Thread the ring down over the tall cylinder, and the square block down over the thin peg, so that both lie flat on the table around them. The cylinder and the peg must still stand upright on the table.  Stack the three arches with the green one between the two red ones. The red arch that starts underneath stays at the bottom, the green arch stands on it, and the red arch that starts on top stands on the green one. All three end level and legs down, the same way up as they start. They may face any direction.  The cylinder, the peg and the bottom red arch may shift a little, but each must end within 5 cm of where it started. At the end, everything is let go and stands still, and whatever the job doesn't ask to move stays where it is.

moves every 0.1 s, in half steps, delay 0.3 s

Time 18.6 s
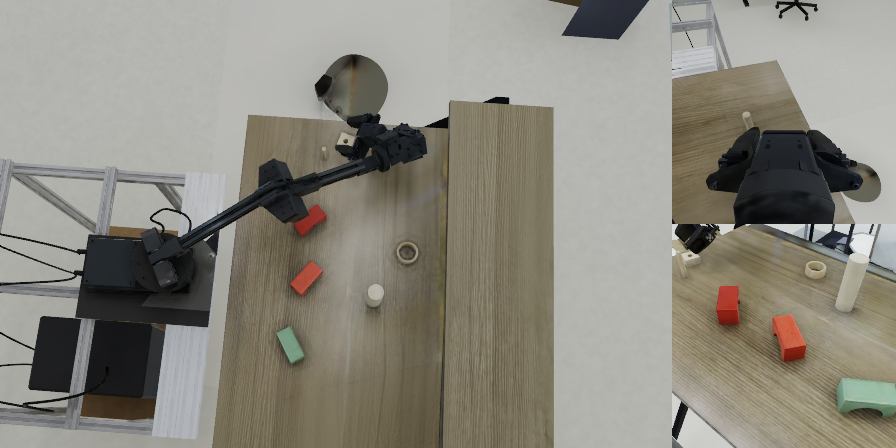C576 R505821372423556531463500407049

R500494500
R500496500
hold
R501496498
R501494498
R501496498
hold
R501496498
R501496498
R501496498
R500496500
R500506500
R500514500
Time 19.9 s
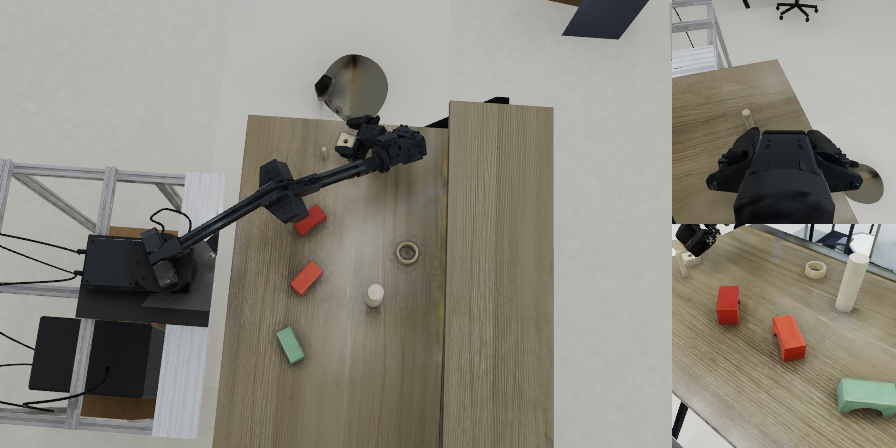C576 R505822372423556531463500407049

R500516500
R499514502
R500516500
R502514501
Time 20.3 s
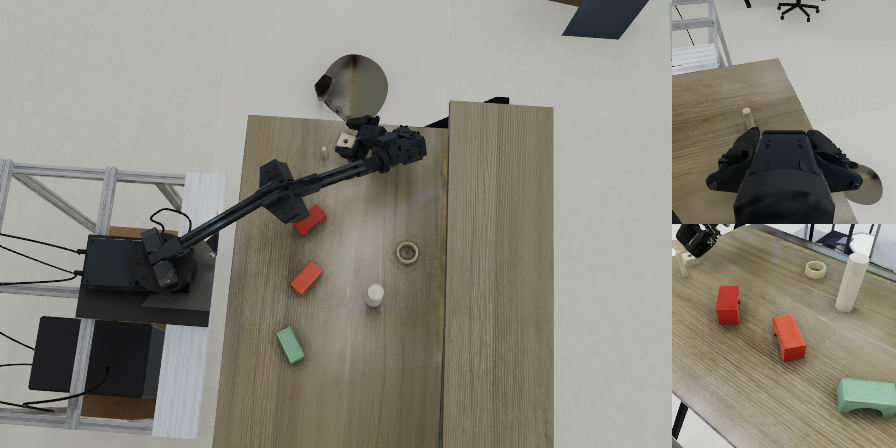C576 R505823372423556530464501407049

R502516501
R500516500
R502508501498502499469
R502504501498502499469
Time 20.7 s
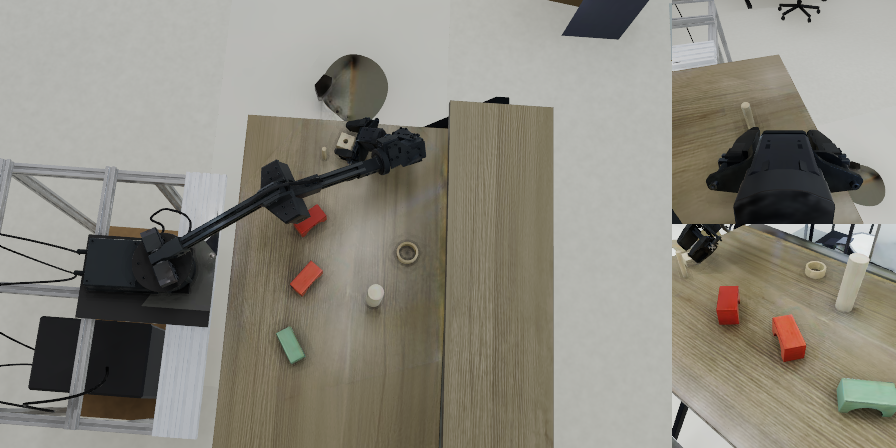C576 R505825372422555530464500407049

R500502500500502500481
R500504500500500500490
R502502501500502500490
R500502500500502500490
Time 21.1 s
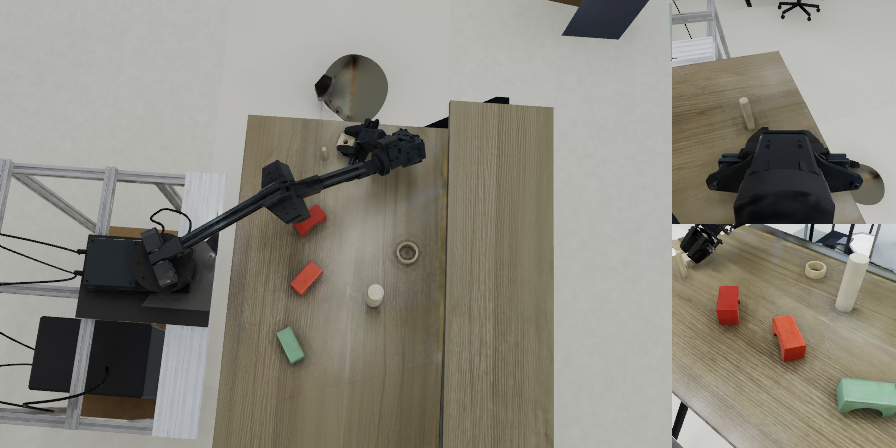C576 R505826372423556530464501407029

hold
hold
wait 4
R501478503
R503450505503502499490
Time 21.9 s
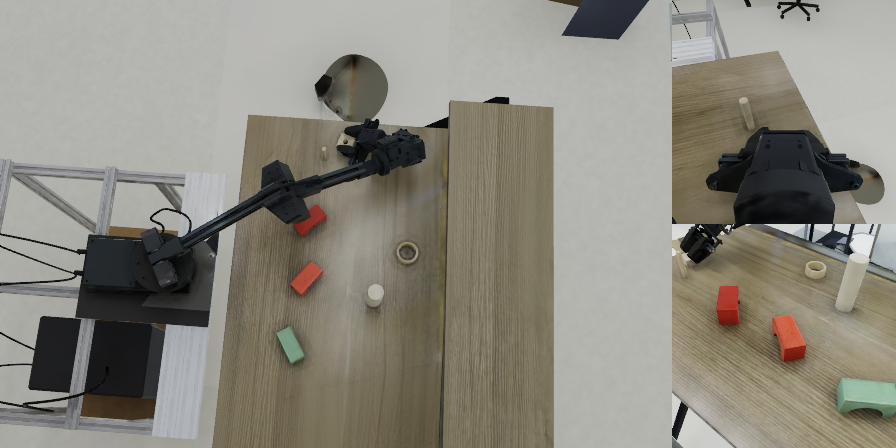C576 R505826372423556530464501407029

R504426506506502494490
R506414508508502488490
R501394504504512489490
R495390503500522494490
R489396496494530498490
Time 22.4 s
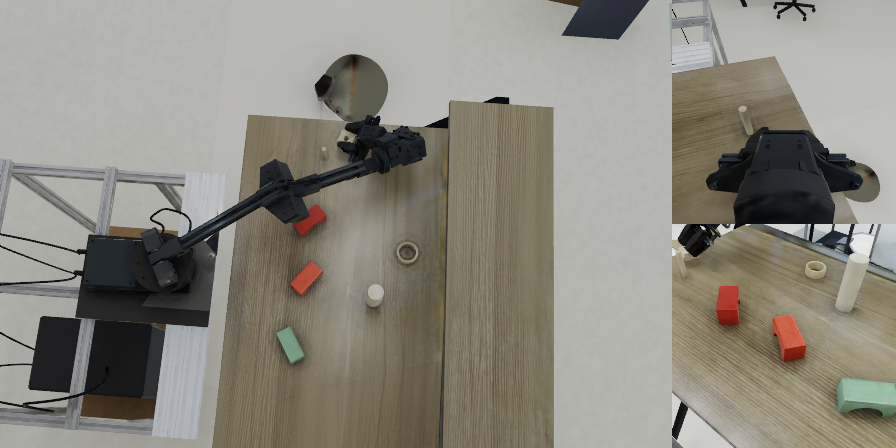C576 R506821373425557533462503408029

R485406493490534499490
R484450491485528506490
R487490489483522513490
R489520490481520519490
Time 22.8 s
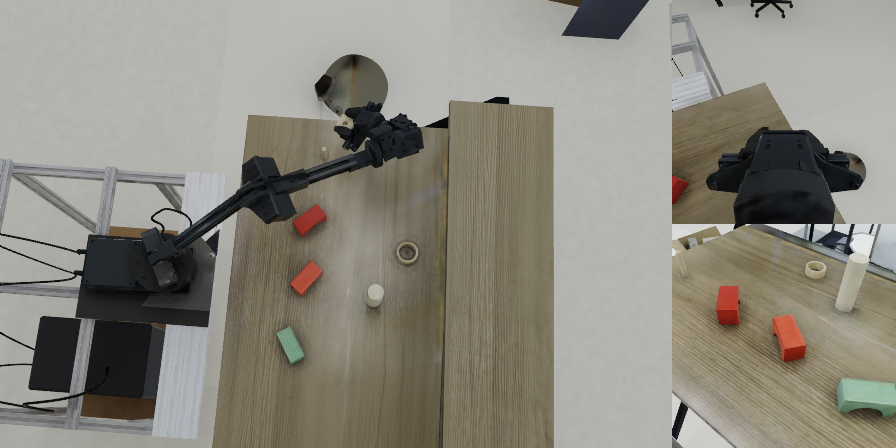C576 R504803372432560542447499415029

R490530491479520520490
R489530490478520522490
R489530490479518520490
R494518494487510513490
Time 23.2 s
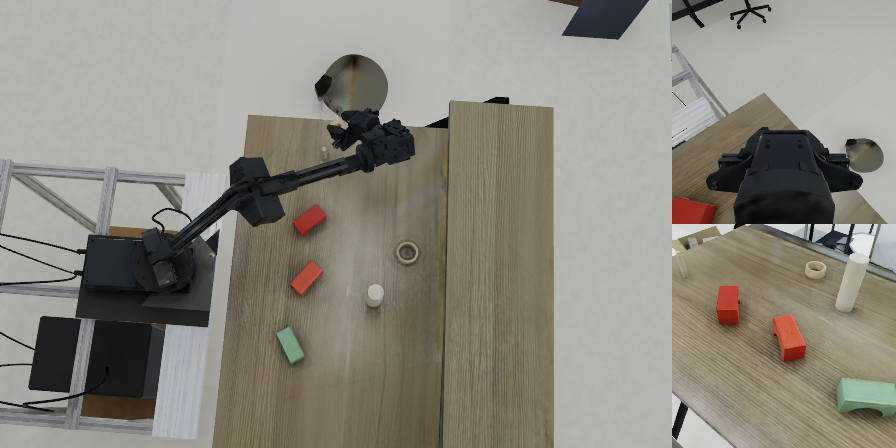C576 R502802371433559546435483426029

R494514494488510511490
R492514493486512512490
R492514493486512512490
R495510496491508508490
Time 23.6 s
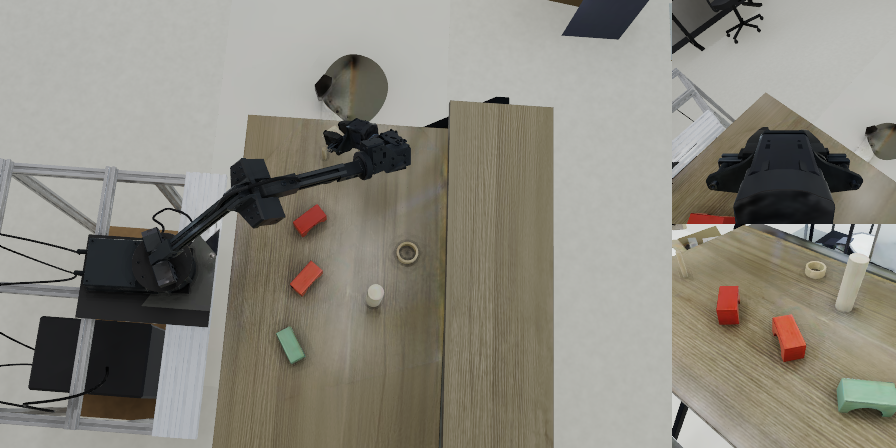C576 R500807369432556546430467437029

R499510497495504503490
R499510497
R499512497496502501490
R499512497495504503490
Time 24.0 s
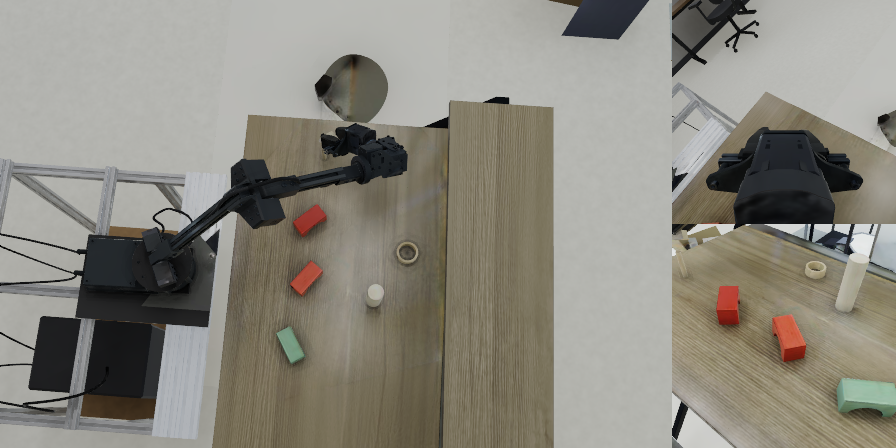C576 R499811368431555547428457445029

R500506500
hold
hold
hold
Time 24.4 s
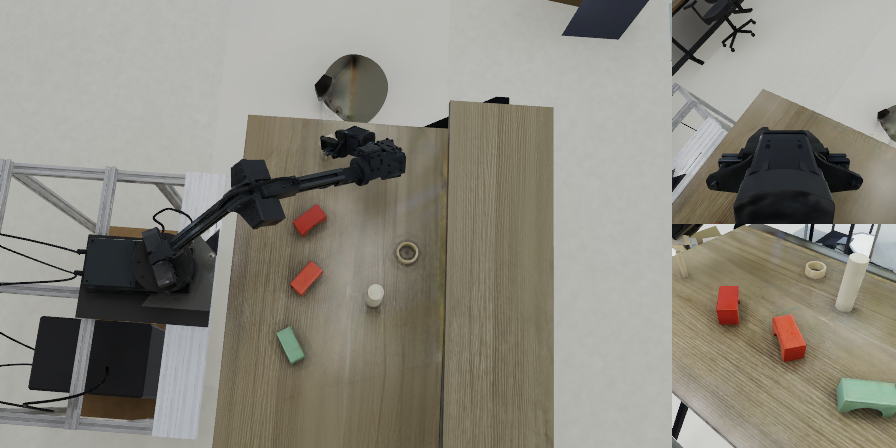C576 R498813368432556547427456447029

hold
hold
hold
hold
R496496501499500504490
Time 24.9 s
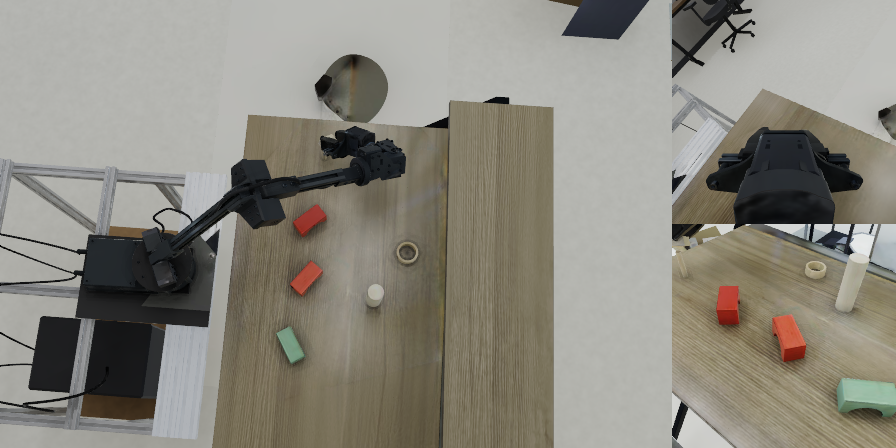C576 R498813368432556547427455448029

R491494501496502507490
R489498501498500506490
R487502500498498506490
R490502499
R492500499
R494500500
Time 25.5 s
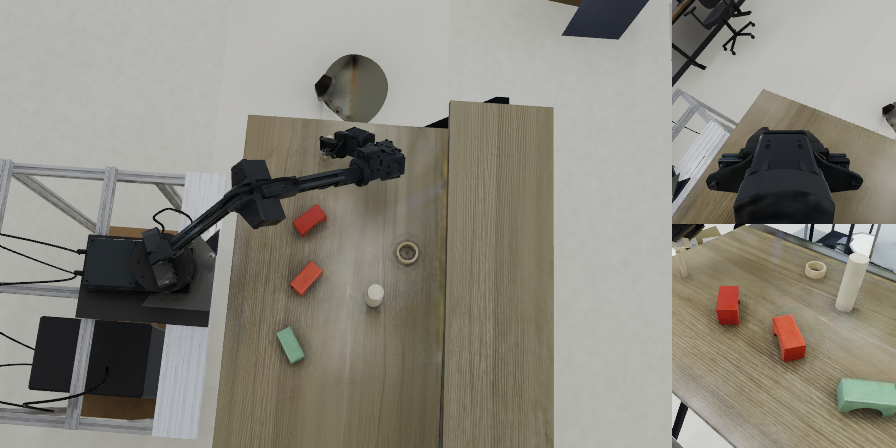C576 R498814367431555546428452450029

R494498500501498503490
R494496498509490497490
R492494498518482491490
R492494498525478489490
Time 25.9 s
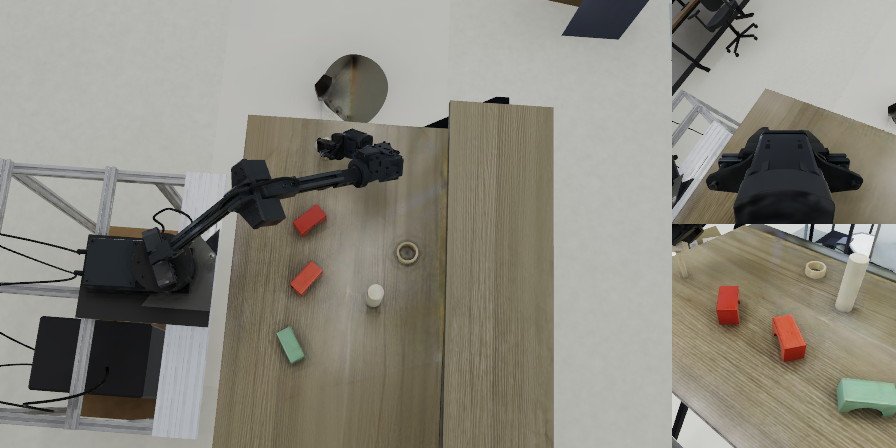C576 R497815367430554546429450451029

R491494495528474486490
R493494496523478488490
R492494498517484493490
R492494498515484492490
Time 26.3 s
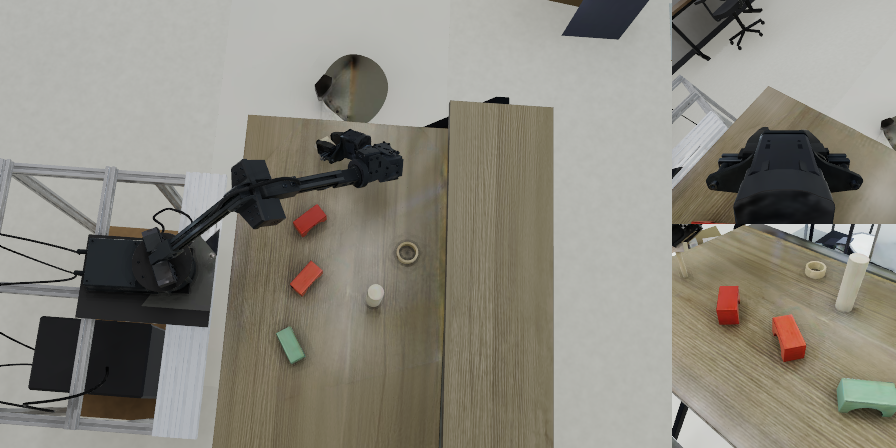C576 R496815367429554545432462438029

R494496498515484492490
R493496496522480490490
R493496496528476486490
R491498495528474486490
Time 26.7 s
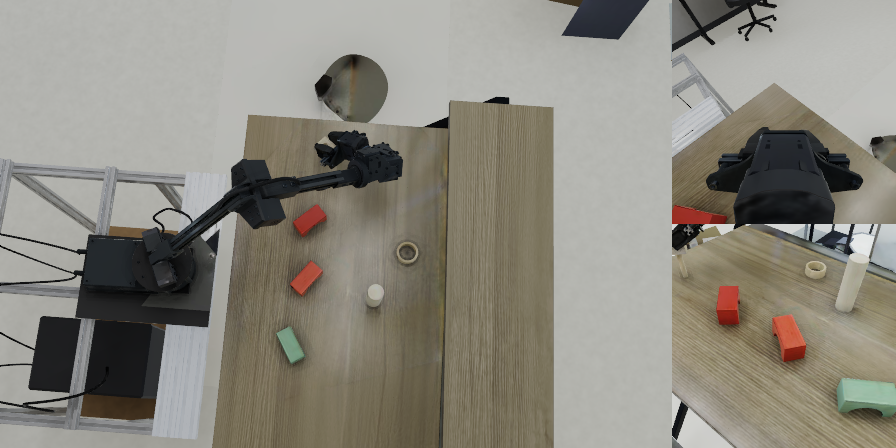C576 R496815366428553544437475427029

R491496495528474486490
R494496498517484493490
R496496499504494499490
R496494499
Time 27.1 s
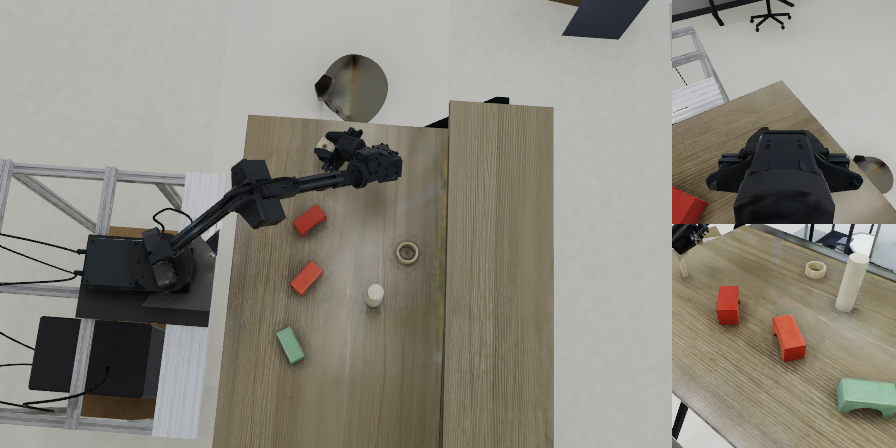C576 R495815365427553542448495415029

R496494501
R496494501
R496494501
R496494499
R496494499
R496494501
R496494501
R496494499
R496494499
R496494501
R499496502503504497490
R503500503504510493490
R501510503501514492490
R501520503500514494490
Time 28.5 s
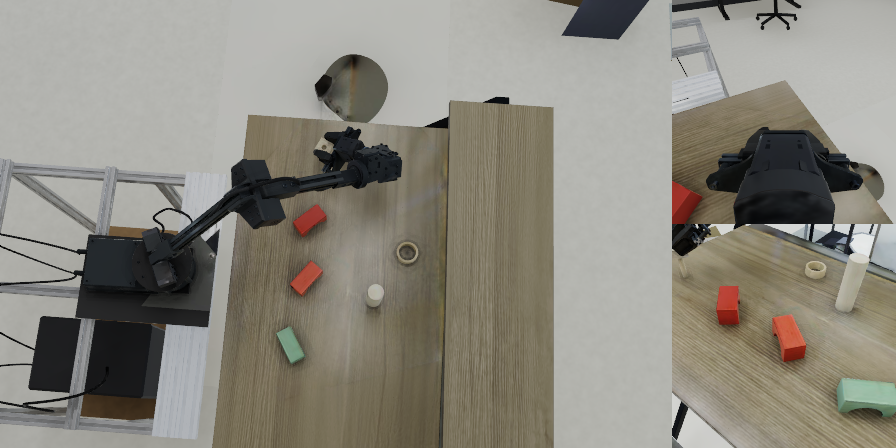C576 R495815365426553542451499413029

R499518502501506496490
R499518502
R499510502503500499490
R498512499
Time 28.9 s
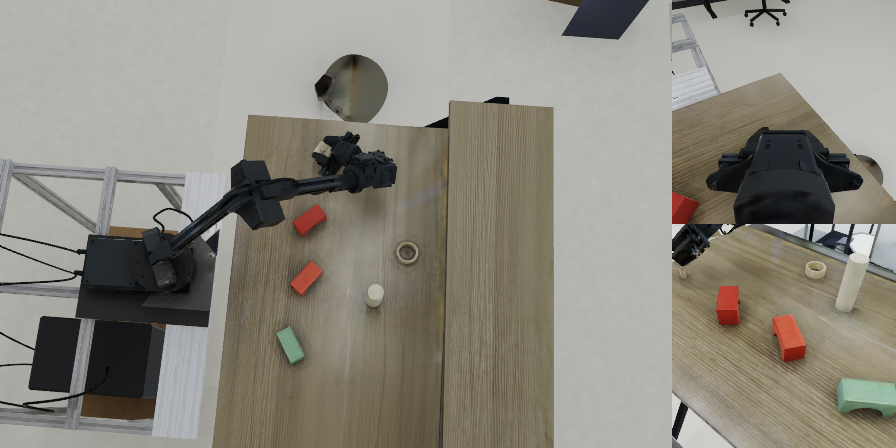C576 R494820365430555546444499417029

R500514500
R499518502
R499514502
R499512502
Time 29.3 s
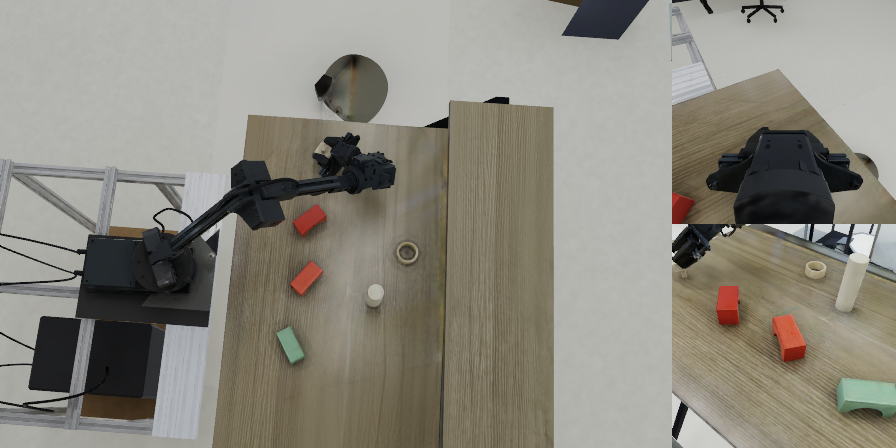C576 R494821365431556547444501417029

R500514500
R499516502
R499510502
R499506502502500501515
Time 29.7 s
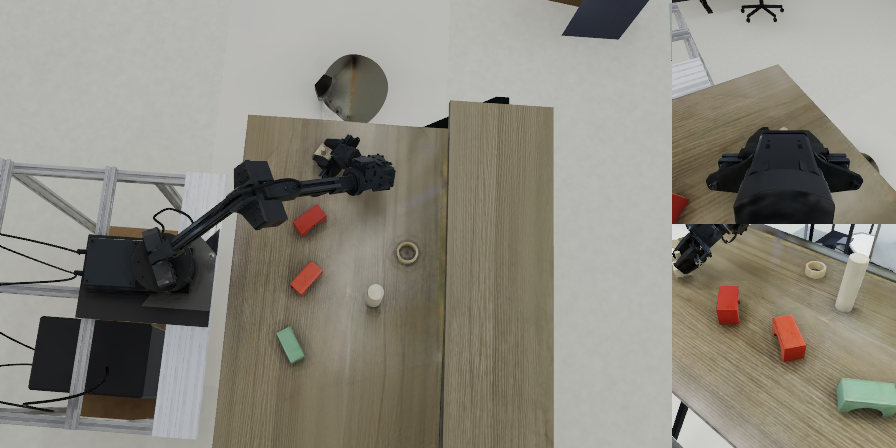C576 R494824365431556547444501417029

R500500500502500501515
R499500502503500499511
hold
hold
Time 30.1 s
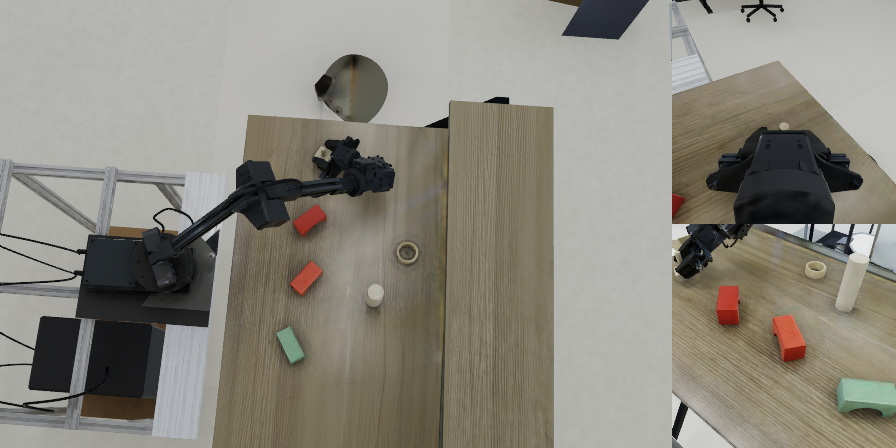C576 R494826365431555547444500417036

hold
hold
hold
hold
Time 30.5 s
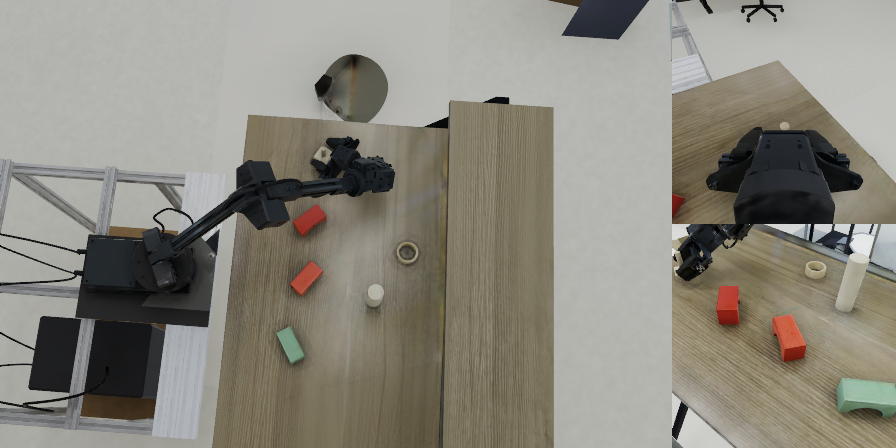C576 R494826365431555547444501417042

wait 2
R513474492498500499500
R526448483497500497500
R527440456492502491506
R522442433490504486506
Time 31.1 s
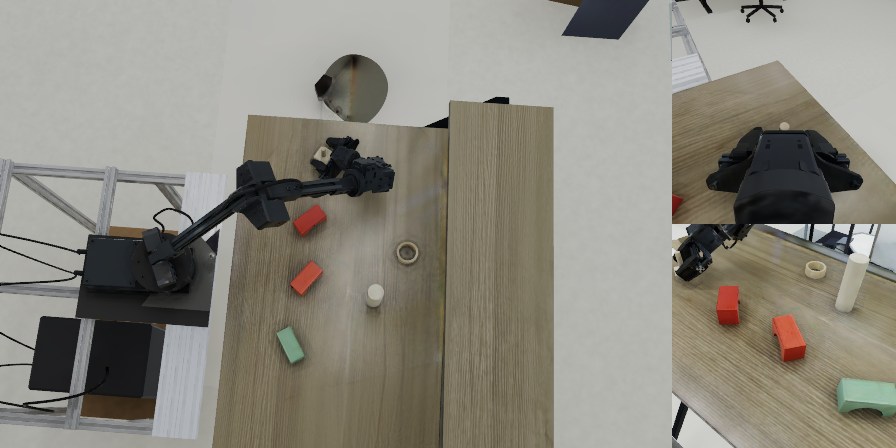C576 R494826365431555547444501417042

R506458422486508485500
R490480421483510486500
R482490425482510486500
R489492450487508487500
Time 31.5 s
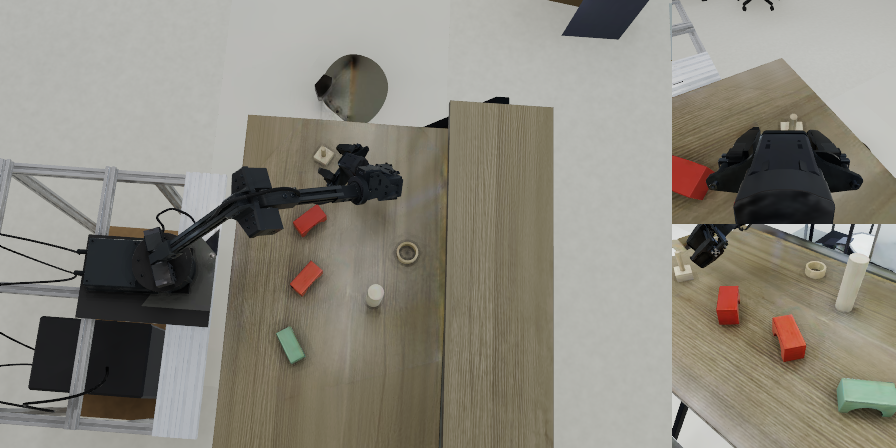C576 R499818357436561546442501419048

R489490448487508487500
R487494435484508484500
R485494424483510482500
R492492447489508488500
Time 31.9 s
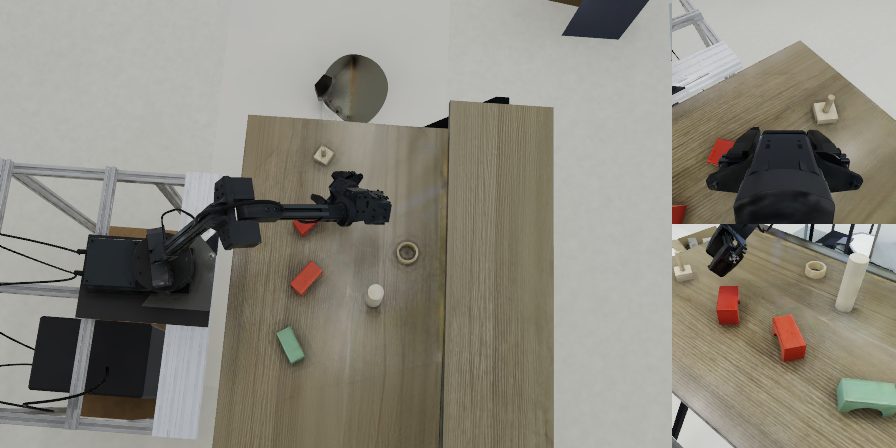C576 R496817344444570543436496423048

R491492451487508487500
R487496437484508484500
R484494427482508484500
R493492445487508487500
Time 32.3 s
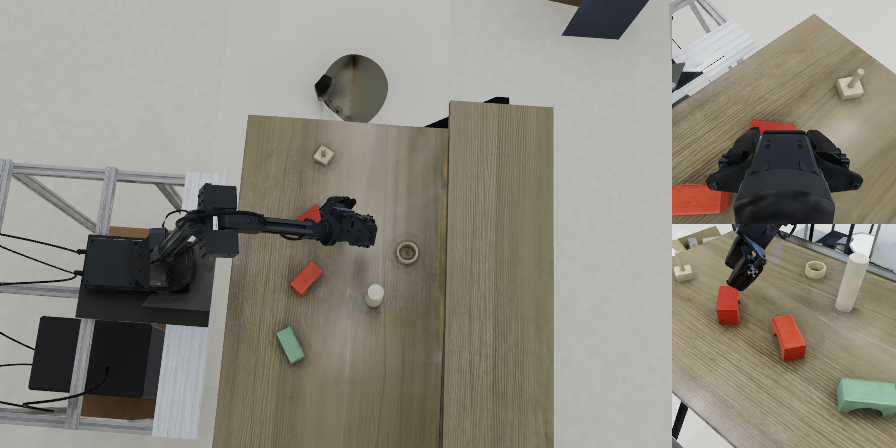C576 R493817331454580539431494428048

R490492446487508487500
R487494437484508484500
R485494424482510484500
R490494446487508487500
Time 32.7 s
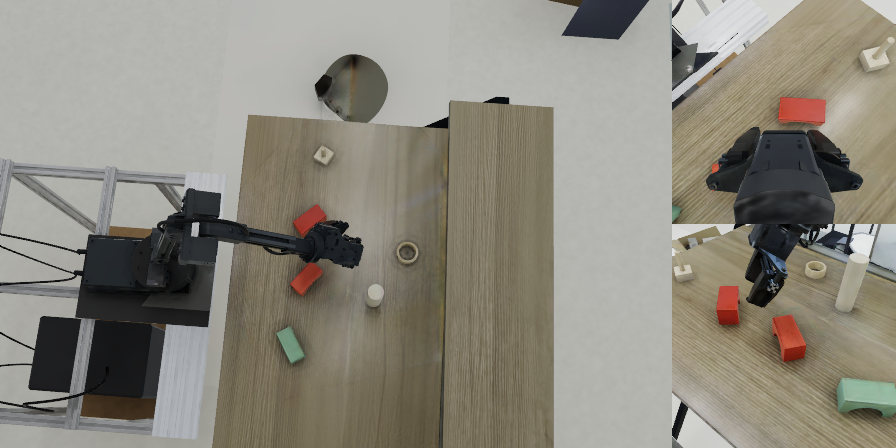C576 R491817320462586534427494432048

R489494448485508487500
R487494437483508486500
R483492423482510484500
R490494446487508487500
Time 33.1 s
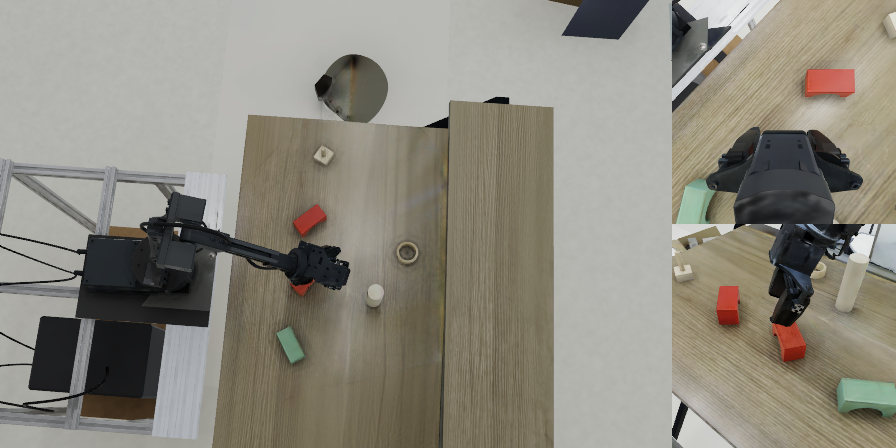C576 R489817309472592527422494437048

R488494448485506489500
R485494436480504489500
R482494425479506487500
R488494446484506491500
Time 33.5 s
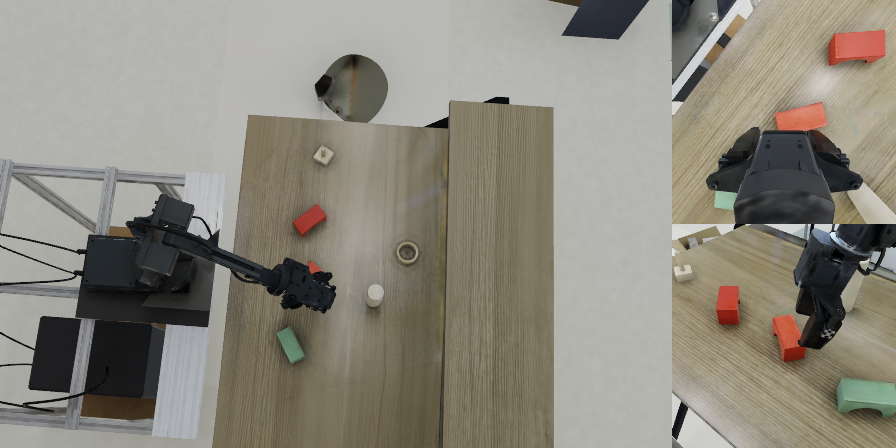C576 R486817297481596519418495442048

R488494454489508490500
R490494453487508487500
R489492450487510487500
R492492460490506491500
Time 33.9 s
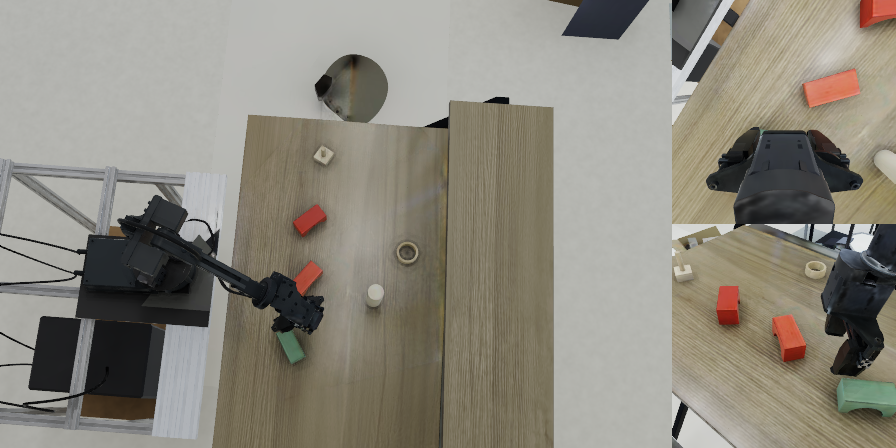C576 R484817285488599509416495446048

R493494475494504494500
R495504482496504494500
R498510487
R497512491499502497500
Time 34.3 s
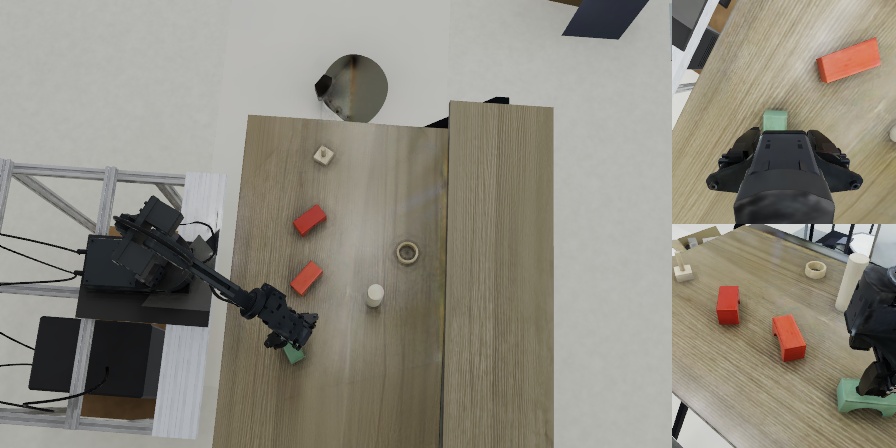C576 R482817277495600503413498451048

R498510493501502498500
R498510493500504500500
R499512491
R498516493500504500500
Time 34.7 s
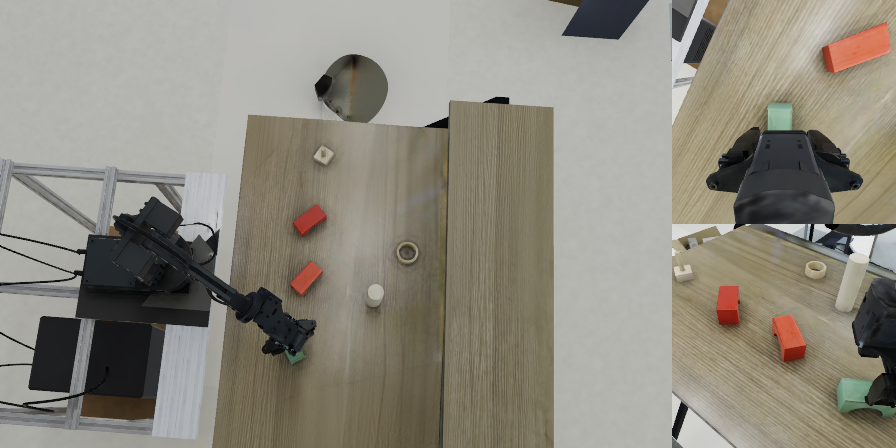C576 R482818275499600501412500452048

R497510495
R496504499
hold
hold
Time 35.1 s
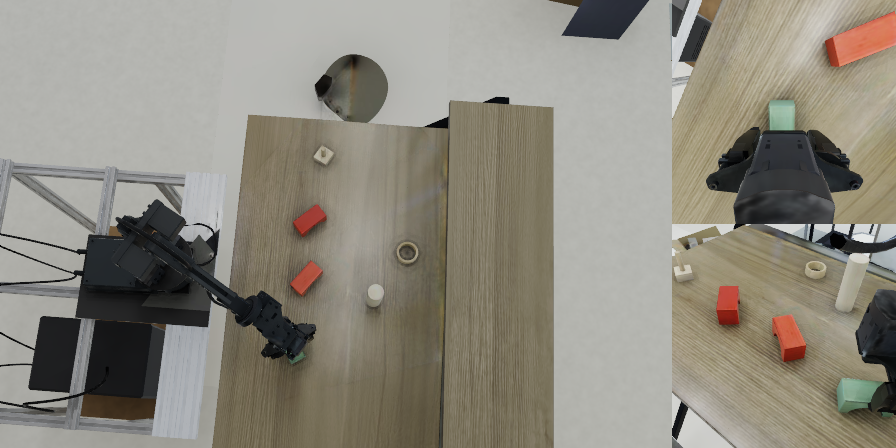C576 R482820273500600500412500453048

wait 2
R501514498
R499524497
R498526499
R497518501
R499514502
